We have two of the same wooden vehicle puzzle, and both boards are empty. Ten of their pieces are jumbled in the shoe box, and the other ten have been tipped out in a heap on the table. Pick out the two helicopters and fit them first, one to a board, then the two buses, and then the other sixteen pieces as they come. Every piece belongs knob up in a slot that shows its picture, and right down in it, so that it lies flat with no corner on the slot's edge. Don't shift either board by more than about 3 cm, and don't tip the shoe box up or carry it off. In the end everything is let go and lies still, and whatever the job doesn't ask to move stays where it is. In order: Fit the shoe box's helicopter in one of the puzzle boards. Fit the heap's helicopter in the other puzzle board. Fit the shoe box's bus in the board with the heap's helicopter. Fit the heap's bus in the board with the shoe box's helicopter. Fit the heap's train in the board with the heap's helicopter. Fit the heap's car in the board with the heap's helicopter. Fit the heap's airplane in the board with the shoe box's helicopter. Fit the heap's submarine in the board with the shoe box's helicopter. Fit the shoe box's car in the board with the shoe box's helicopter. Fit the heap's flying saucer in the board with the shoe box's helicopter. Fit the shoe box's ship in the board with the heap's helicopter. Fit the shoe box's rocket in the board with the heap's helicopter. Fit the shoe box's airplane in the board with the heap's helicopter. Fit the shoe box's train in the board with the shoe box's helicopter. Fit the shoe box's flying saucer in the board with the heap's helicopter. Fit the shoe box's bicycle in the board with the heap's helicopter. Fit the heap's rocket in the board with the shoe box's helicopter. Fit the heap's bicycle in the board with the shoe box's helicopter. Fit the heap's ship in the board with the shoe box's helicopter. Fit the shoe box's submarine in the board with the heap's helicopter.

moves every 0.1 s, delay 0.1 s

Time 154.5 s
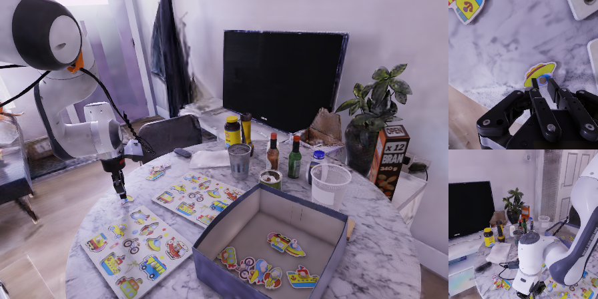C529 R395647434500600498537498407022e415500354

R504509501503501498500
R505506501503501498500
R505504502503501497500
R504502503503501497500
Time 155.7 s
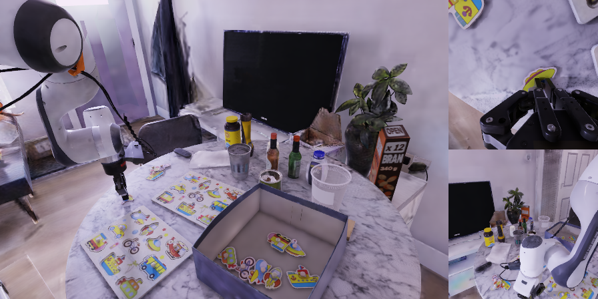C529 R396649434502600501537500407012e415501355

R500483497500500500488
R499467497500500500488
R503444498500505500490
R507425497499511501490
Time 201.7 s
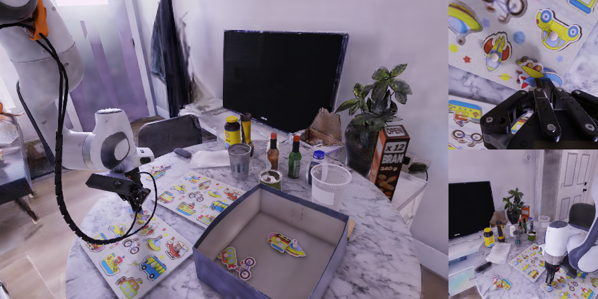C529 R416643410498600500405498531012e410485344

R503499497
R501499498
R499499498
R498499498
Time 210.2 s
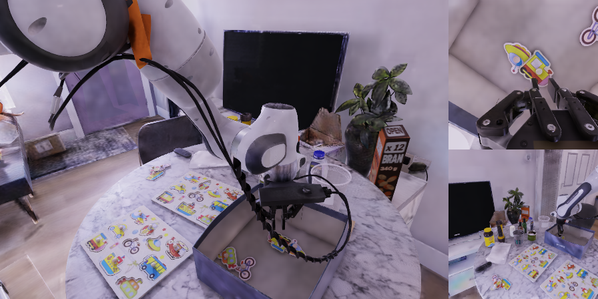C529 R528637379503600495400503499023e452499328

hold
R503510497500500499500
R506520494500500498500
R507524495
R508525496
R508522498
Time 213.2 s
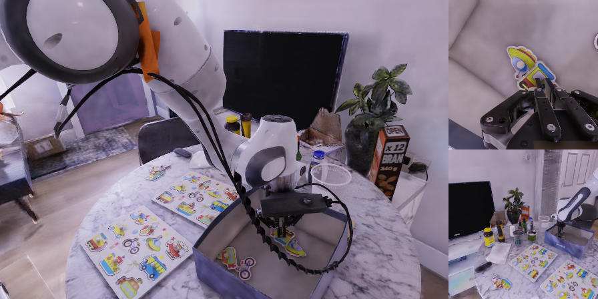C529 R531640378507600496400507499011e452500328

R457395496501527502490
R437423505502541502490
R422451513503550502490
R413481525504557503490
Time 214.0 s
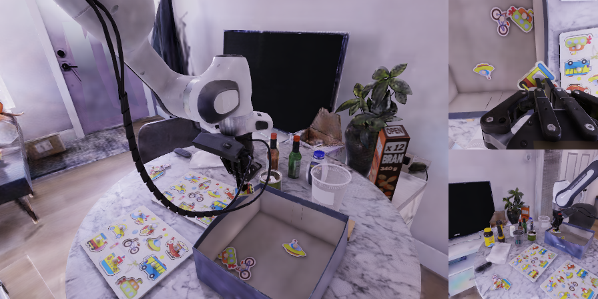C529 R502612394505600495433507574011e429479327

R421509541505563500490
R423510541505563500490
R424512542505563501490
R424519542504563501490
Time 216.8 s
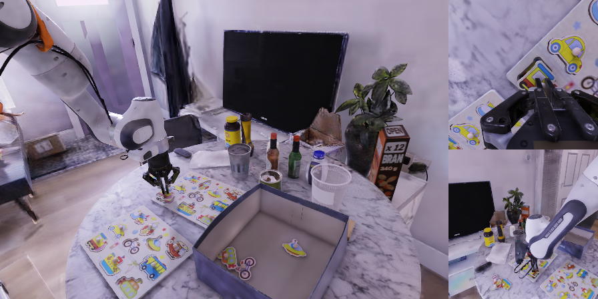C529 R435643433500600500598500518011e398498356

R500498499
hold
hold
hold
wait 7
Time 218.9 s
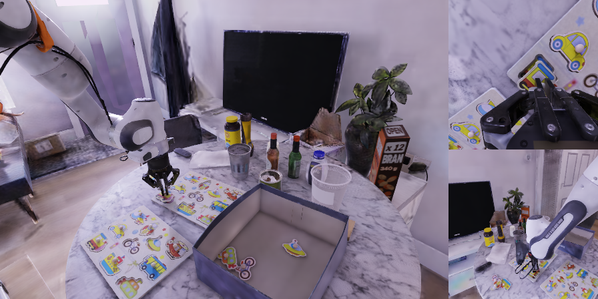C529 R435644431500600499598500517011e398498356

R501512509
R501512509
R501512510
R501512510503500500490
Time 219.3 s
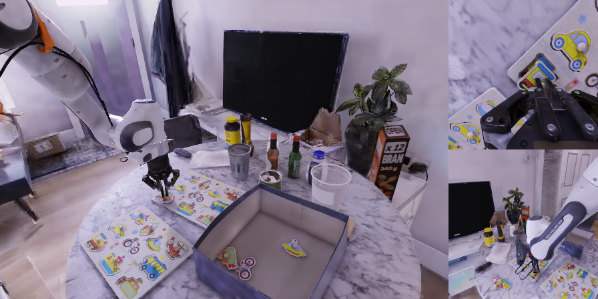C529 R435645431500600499598500517011e398498356

R501512511503500500490
R502512511503500500490
R502511511503500500490
R502510512503500499490
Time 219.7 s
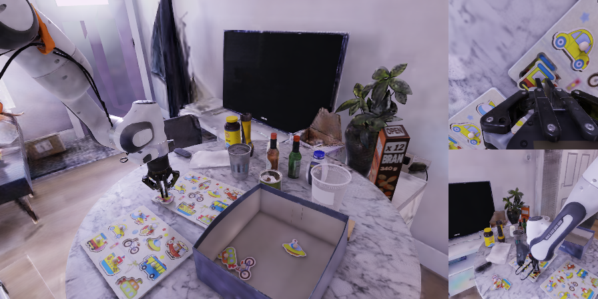C529 R435646430500600498599501517011e398499356

R502510512503500499490
R502510512503499499490
R502509510
R502507507
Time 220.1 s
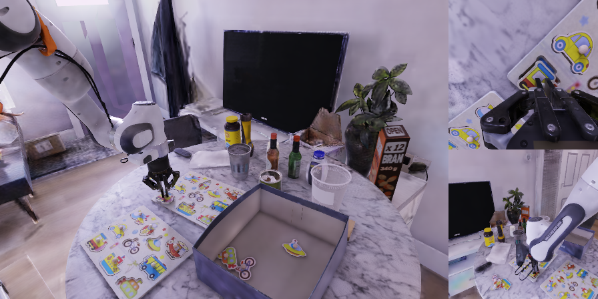C529 R435647432500600500599500517011e398500357

R502504504
R501502502
hold
hold
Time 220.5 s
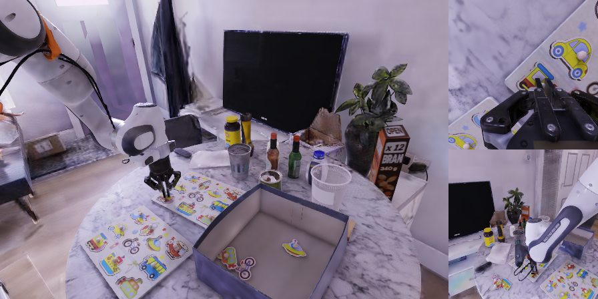C529 R435648434500600501599499517011e399501358

hold
hold
R499500499500500500519
R499500499500500500519
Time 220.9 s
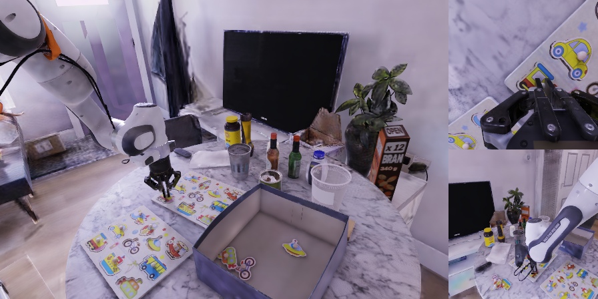C529 R435648434500600501598499518012e399501358

R499484499500500500518
R500466499500500500510
R503444493500499500494
R507424485499498500493
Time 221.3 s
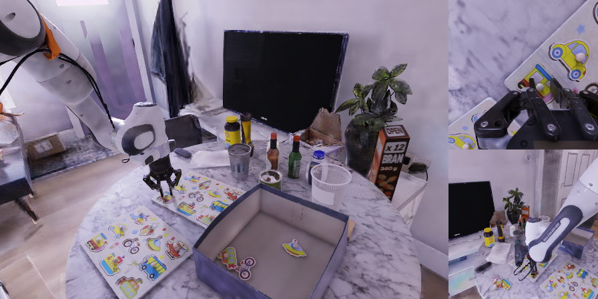C529 R436646435501600502598499518029e399500357

R524424468498492501495
R538431453497487501500
R555448442496479501500
R566463437495474501500
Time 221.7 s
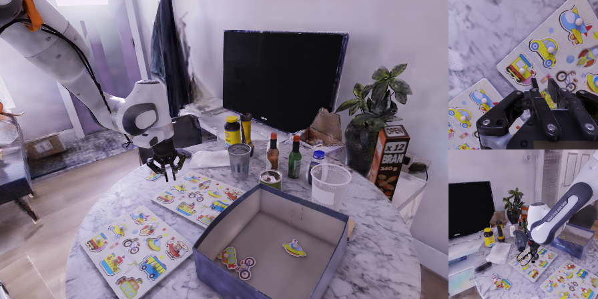C529 R444629433501600505597498526023e401490350

R572472437495469501500
R573476440495467501500
R572478443496466501500
R569478446496465501500
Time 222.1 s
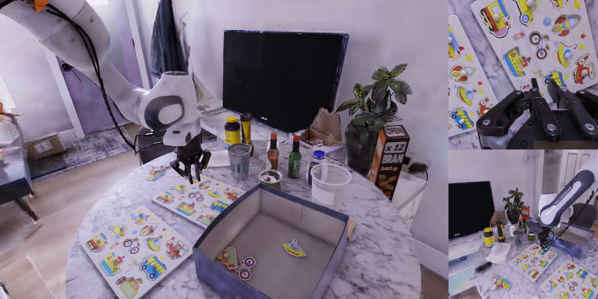C529 R469622418501600503585498553023e411484343

R568478448496465502500
R569477450496464502500
R572477452497464502500
R574478452497464502500
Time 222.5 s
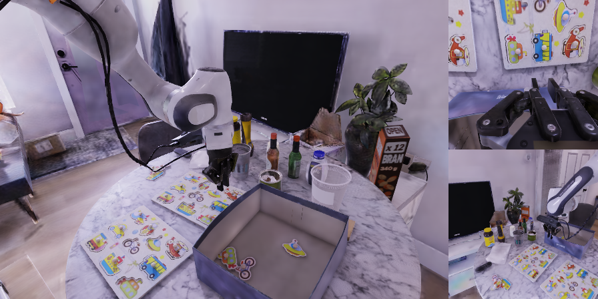C529 R493619403501600502561498579023e422483337

R575486452496465502500
R577494453496465502500
R577515453496465502500
R576532453495464502500
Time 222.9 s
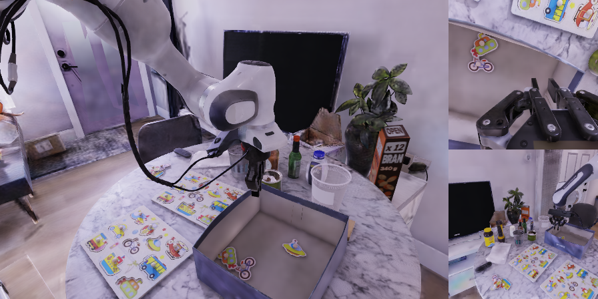C529 R517615389500600502530498595023e434486332

R565549454495465502500
R555558456495465502500
R537551469496469502500
R525539482496472501500
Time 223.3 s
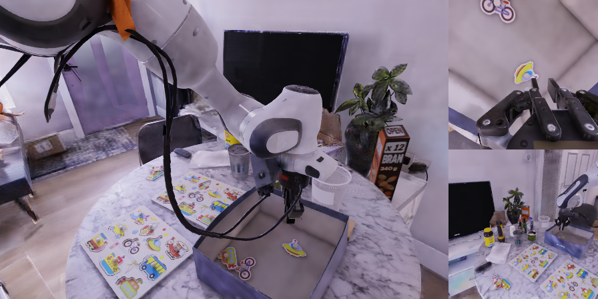C529 R536628374498600501496499600023e447496330

R515521494497479499500
R509506500497484499500
R506497502497490498500
R505493500497494499500
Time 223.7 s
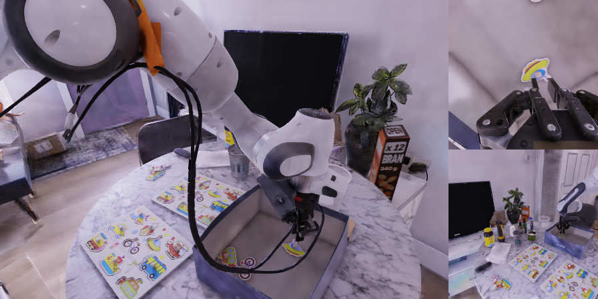C529 R540638372497600499476500597023e454504330

R504493497497496499500
R503495495497497499500
R502495494497498499500
R501496495
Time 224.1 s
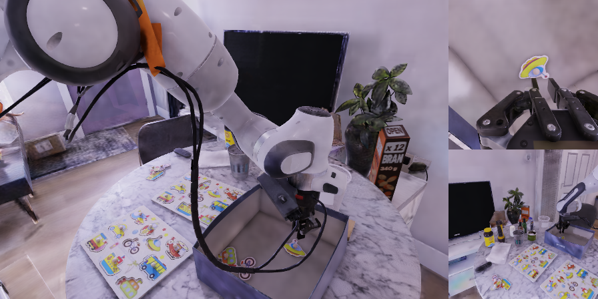C529 R541637372498600499472501596023e454504330

R500496496
R499496497
R498497498
R498497499
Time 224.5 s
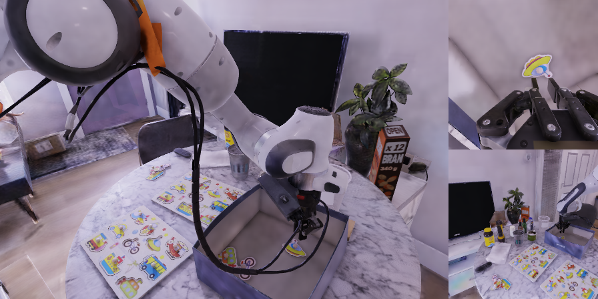C529 R542637371499600497470502595023e454504330

R497497500
R497497500
R497498499
R497499499
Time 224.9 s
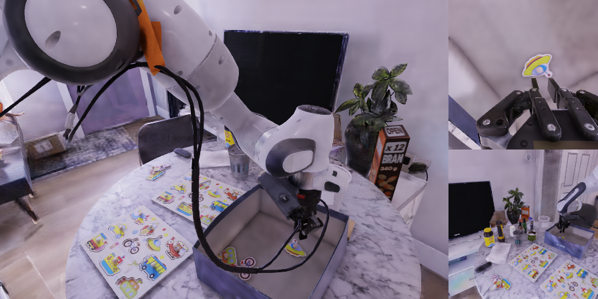C529 R542636371499600497471502596023e454504330

R497500499
R498500499
R498501499
hold
hold
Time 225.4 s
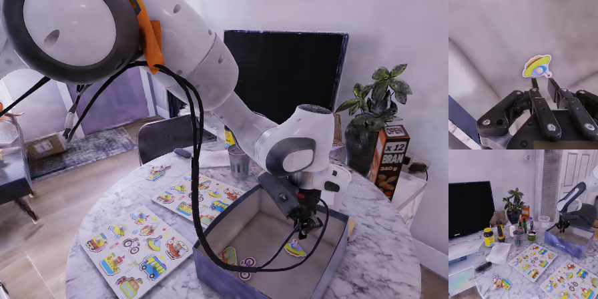C529 R541636371498600497471502596023e454504330

hold
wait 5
R500512502
R499525504501500500500
R499528504
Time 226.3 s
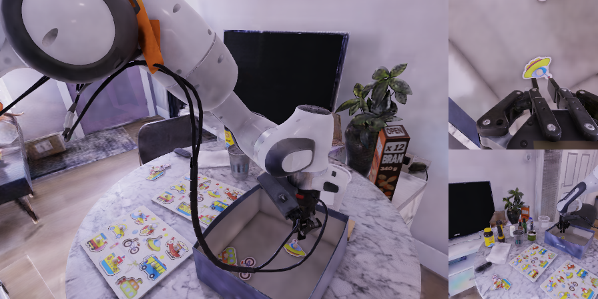C529 R540637371498600497471502596023e454504330

R502529503
R505524502
R506518502
R506515502502501498500
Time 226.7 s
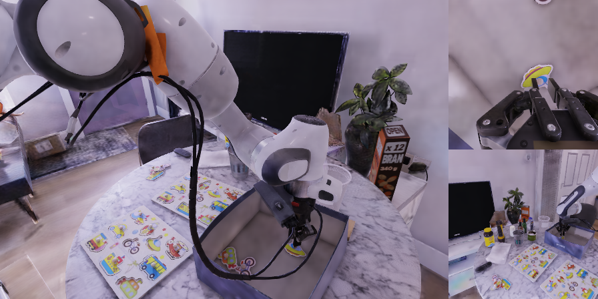C529 R538643371497600496471503596023e455506331

R506515503502501498500
R505516502502501498500
R504516501
R503514501
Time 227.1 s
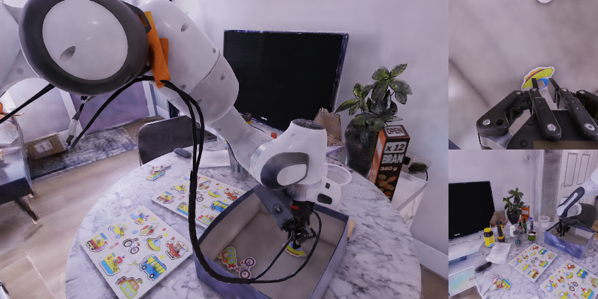C529 R538644371497600496471503596023e455507331

R504512501
R505509502
R506508502
R506507503
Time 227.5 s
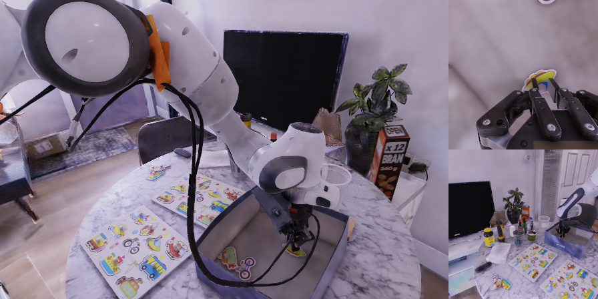C529 R537646370497600496471503596023e455508331

R506507503
R505507502
R504505502
R503503503
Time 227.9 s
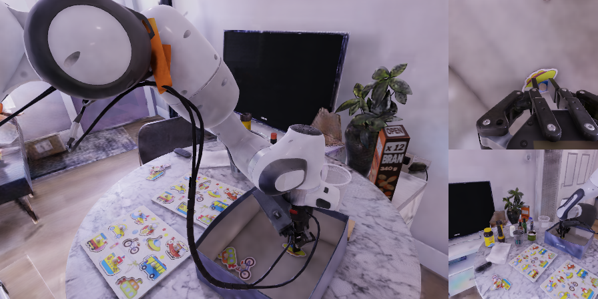C529 R538647370499600497471503596023e455509331

R503500503
R502499503501500500477
R502499502501499500477
R501499501500499500480
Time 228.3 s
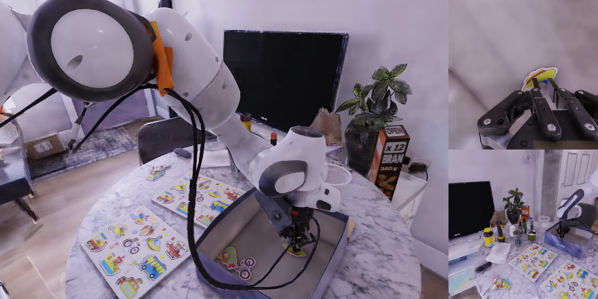C529 R539648371499600498472502596016e456509331

R500500500500499501488
R500483500500499501488
R499465499500499501488
R490432495
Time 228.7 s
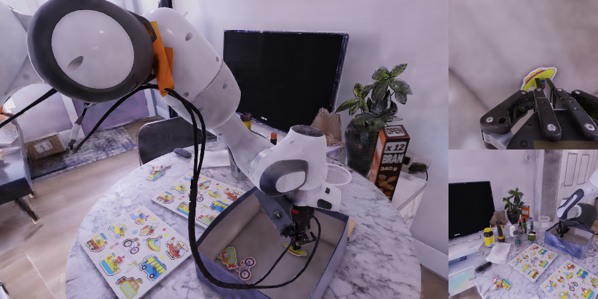C529 R539647371499600498472501596012e456509331

R479404490
R453397484499500502490
R429401479497500502490
R407429484496501502490
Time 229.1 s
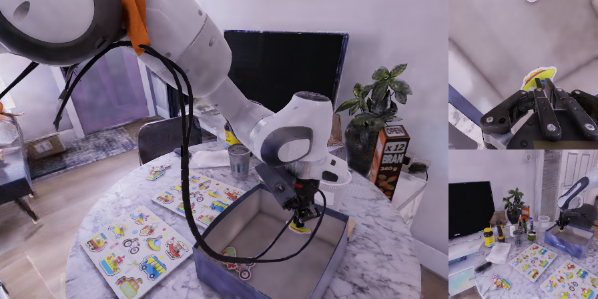C529 R539625373500600502473498596012e449496327

R394454490496503502490
R390477497496504501490
R393489501496505500490
R398495504497505498490
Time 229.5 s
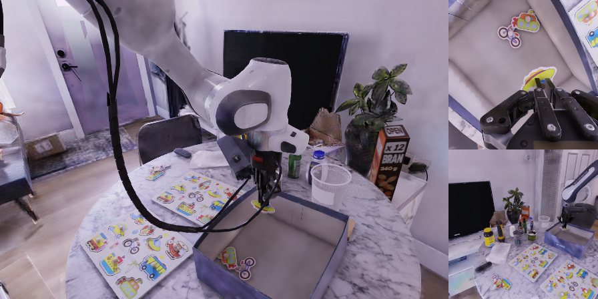C529 R517611375498600502474498596012e435479322

R401495506498505498490
R403498506499505498490
R404500507499505498490
R403512504499505498490
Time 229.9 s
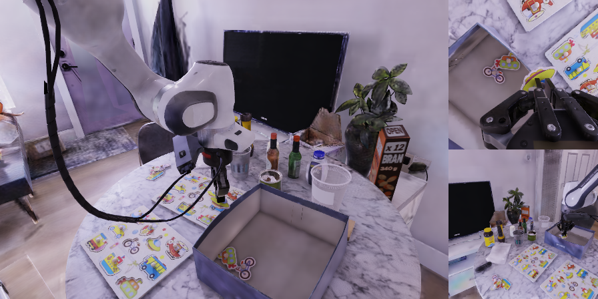C529 R486612382497600500478499598012e422471320

R403523501499505498490
R407541493499504498490
R412555486499504497490
R427562480499505497490
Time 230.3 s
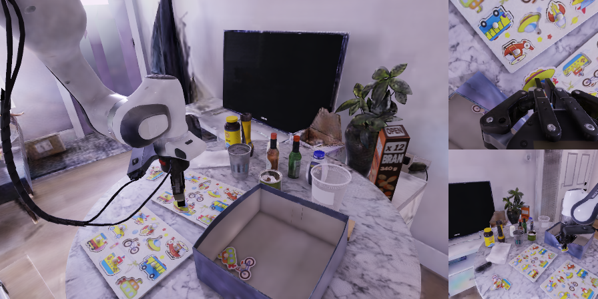C529 R458620386498600500481499598012e415470321

R441565477499505498490
R461555479499504498490
R476544482499504499490
R488527488500504499490
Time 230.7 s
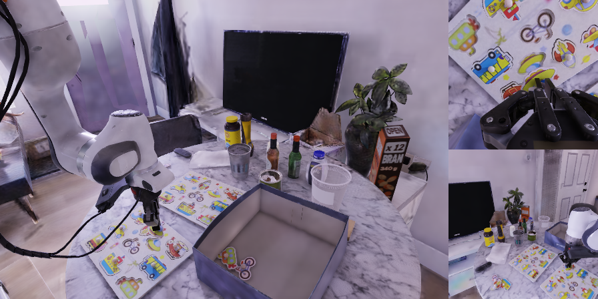C529 R441636382499600500484500599012e414474330

R494514493500504499490
R496504495500503499490
R497500497
R497499497
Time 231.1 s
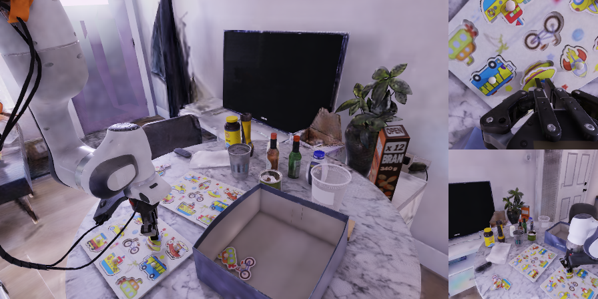C529 R439643380500600500486500599012e416479335

R496499497
R496499497
R497499496
R499499495
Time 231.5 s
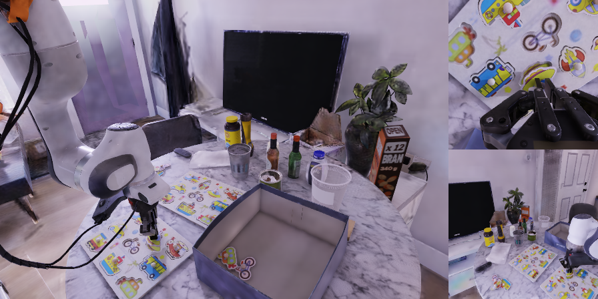C529 R438643381500600500487500599012e415479335

R501499495
R501498497
R501498498
R500498500
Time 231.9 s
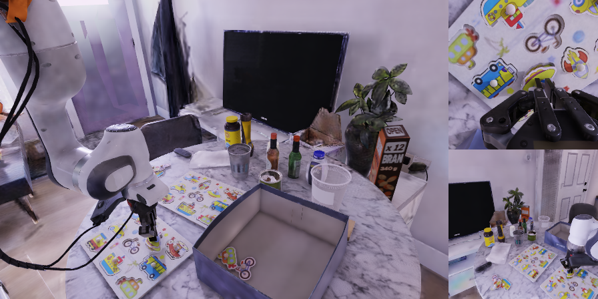C529 R438643379500600500488500599012e415479335

R500498500
R500498500
R500498500
hold
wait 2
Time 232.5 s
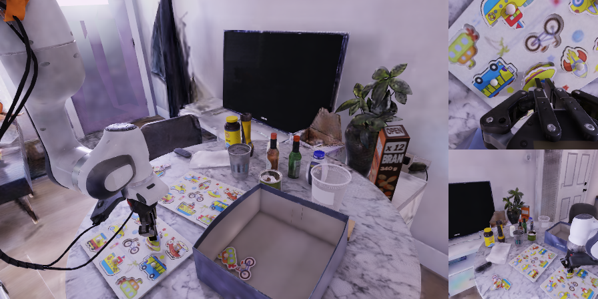C529 R438643379501600500488500599012e415478335

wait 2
R499504500
R498507501
R498510501
R498512501
R498513502
R499514503
R499513504
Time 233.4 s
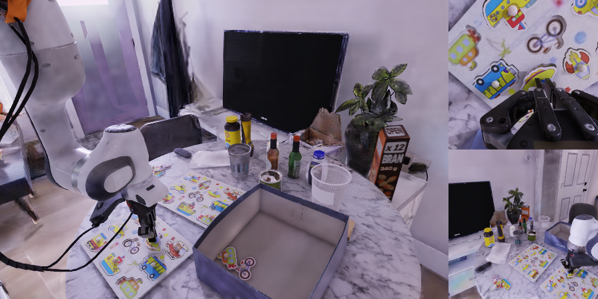C529 R438644379500600499488501599012e415479336

R500512505
R500511505
R500511506
R500511506
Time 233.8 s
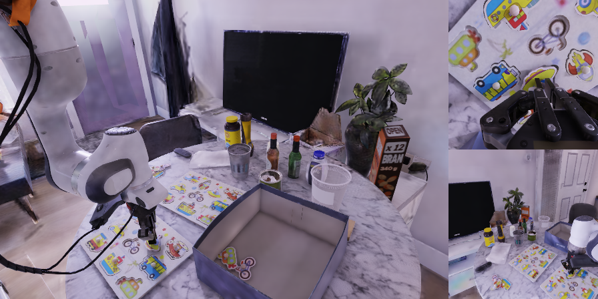C529 R437645378501600499487501599012e415480336

R500511507
R500511507
R500511507
R500510507
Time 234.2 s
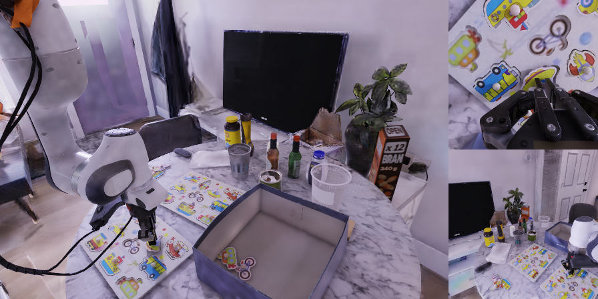C529 R437646378501600499487501599012e415480337

R500510507
R500509507
R500509508
R500508507
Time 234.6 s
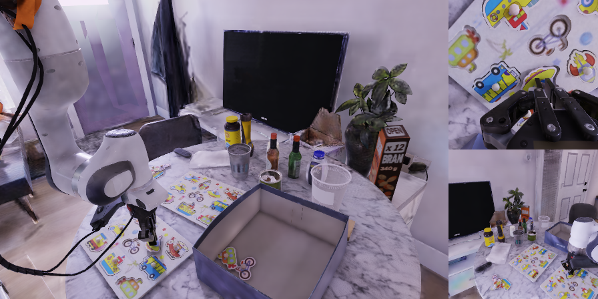C529 R437646378501600499487501599012e416481338

R500506504
R501504502
R501503500
hold
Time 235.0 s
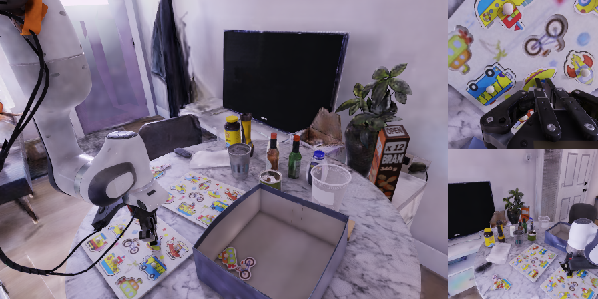C529 R437648380501600500487500599012e416482339

hold
hold
hold
hold
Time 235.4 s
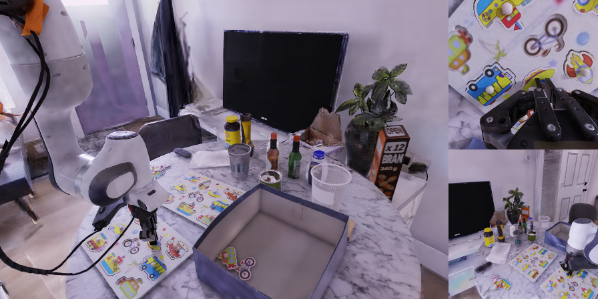C529 R437648380500600500488500599012e416482339

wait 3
R501501499500500500518
R500500499500500500518
R500484500500500500518
R500465502500500500510
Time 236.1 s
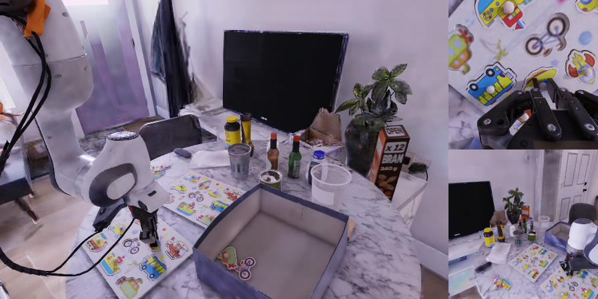C529 R438648380500600500488500599025e417482339

R506435505500494501494
R511407507499487501493
R524401501500469501495
R533407493500456501500
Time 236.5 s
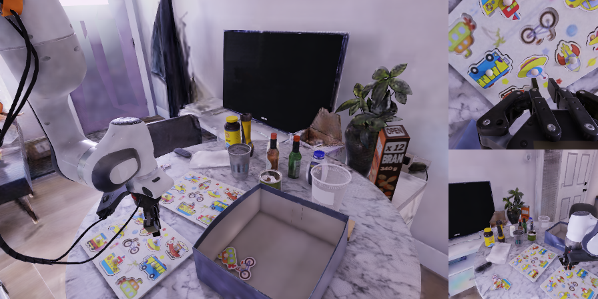C529 R441637383500600501480499598023e415476331

R526434486499463501500
R531453478499460501500
R520472481498469501500
R526475480498461501500
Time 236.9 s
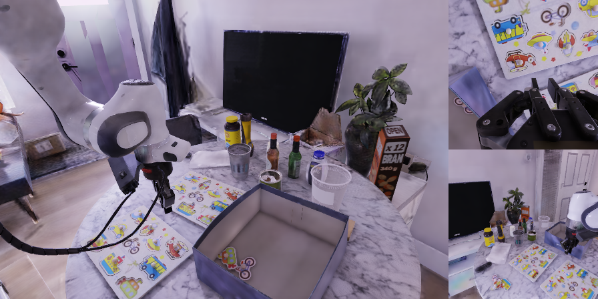C529 R452618382499600502444498583023e412467316

R520479485499469501500
R530477483499462501500
R523479486499470502500
R531478483500463502500
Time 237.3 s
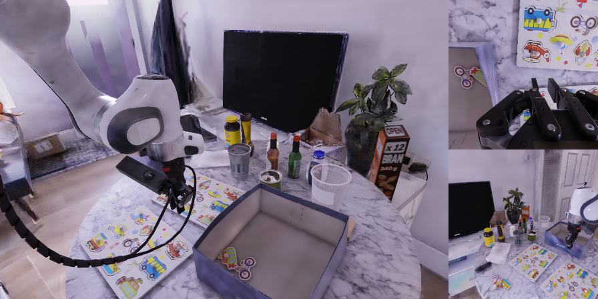C529 R461615377499600501419498558023e414466313

R523480487500471502500
R531482484501464502500
R523485487500471502500
R532488484501463503500
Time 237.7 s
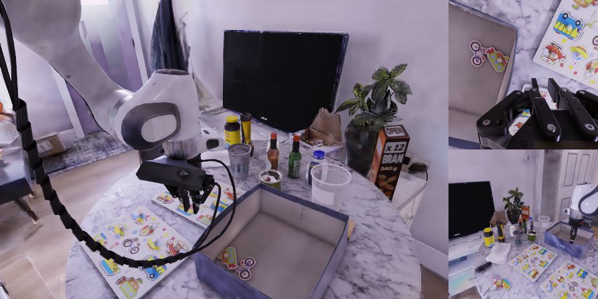C529 R472613373498600501404498528023e416466311

R524490488500471503500
R533501485501464503500
R526503489500471502500
R534511485501463503500
